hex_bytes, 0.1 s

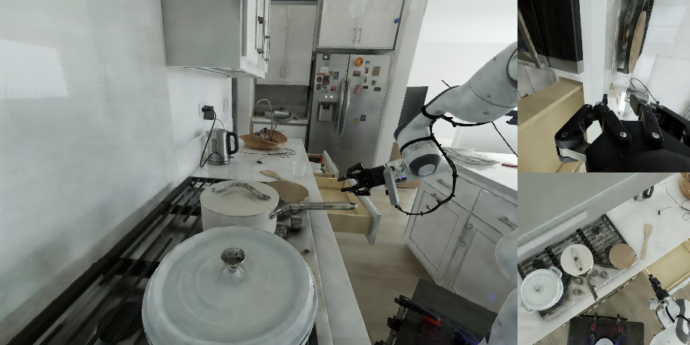R 349 359 848, -87 41 28, -42 -91 3, 44. Camera 426, 1 35 94, 100 -3 0

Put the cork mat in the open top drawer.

83B82384E7EC82D8027ED
